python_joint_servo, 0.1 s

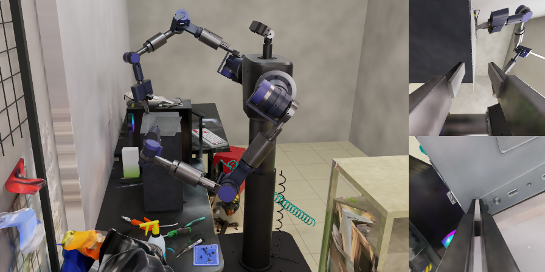R joints 31 65 -59 -68 144 74 -120, 531 -358 472, -17 0 -98, 49 87 -8, 0. L joints 56 89 -87 -79 -92 81 -22, 465 50 465, -17 -99 0, -1 0 100, 37. Camera 431 1775 1091, -10 -93 -34, -99 11 0
right.servo_j([0.534, 1.130, -1.026, -1.182, 2.510, 1.284, -2.093])
right.gripper.move(0.000)
left.servo_j([0.982, 1.548, -1.514, -1.374, -1.601, 1.407, -0.377])
left.gripper.move(0.037)

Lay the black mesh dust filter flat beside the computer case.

right.servo_j([0.532, 1.129, -1.028, -1.183, 2.508, 1.281, -2.092])
left.servo_j([0.980, 1.557, -1.506, -1.369, -1.593, 1.399, -0.375])
